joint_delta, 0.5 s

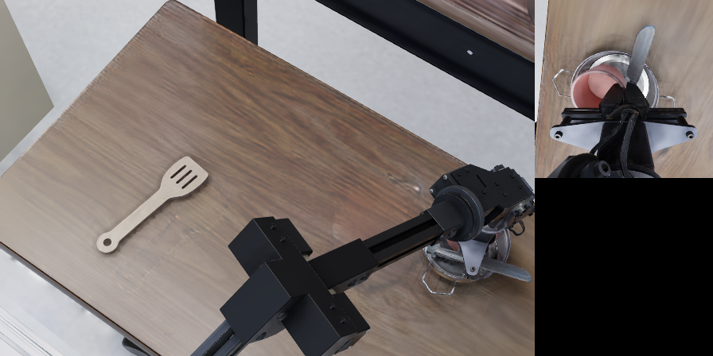R joints -19 46 -21 5 63 -132, 429 -139 44, 7 4 -100, -93 -35 -8, 6. Camera 19 -169 904, 36 27 -90, 60 -80 0

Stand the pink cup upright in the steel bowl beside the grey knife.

R499503502501492504515
